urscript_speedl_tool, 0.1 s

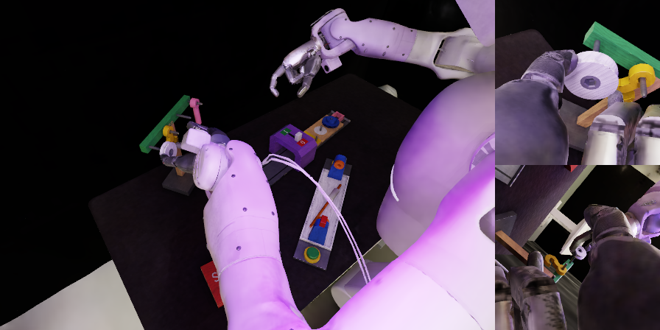R 116 463 677, -17 66 -74, 83 -31 -46, 57, tips -63 -60 200, -58 -126 200, -28 -77 100, -9 -79 93, 10 -87 83. L -177 460 457, -93 7 35, 36 26 90, 44, tips -54 70 198, -53 126 199, -23 75 103, -3 77 97, 16 85 87. Camera 703, 0 75 66, 100 1 0

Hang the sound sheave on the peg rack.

speedl(in_tool([0.000, 0.000, 0.000, 0.00, 0.00, 0.00]), a=5) # right
rq_move(94) # right
set_thumb([0.000, 0.000, 0.000]) # right
set_index([0.000, 0.000, 0.000]) # right
set_middle([0.000, 0.000, 0.000]) # right
set_ring([0.000, 0.000, 0.000]) # right
set_little([0.000, 0.000, 0.000]) # right
speedl(in_tool([-0.006, -0.002, 0.015, 0.00, 0.00, 0.00]), a=5) # left
rq_move(255) # left
set_thumb([0.000, 0.000, 0.000]) # left
set_index([0.000, 0.000, 0.000]) # left
set_middle([0.000, 0.000, 0.000]) # left
set_ring([0.000, 0.000, 0.000]) # left
set_little([0.000, 0.000, 0.000]) # left
